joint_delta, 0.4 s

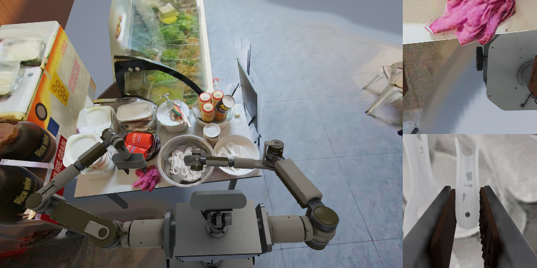R joints -24 103 -68 -125 -85 -98, 454 72 67, 20 2 -98, 3 -100 -1, 14. L joints -3 23 -112 87 -93 136, 359 404 228, -3 0 -100, -1 -100 0, 84. Camera -128 43 1385, 52 0 -85, -3 -100 -2

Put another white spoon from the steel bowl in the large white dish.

R524487475523491508486 L500500500500500500499
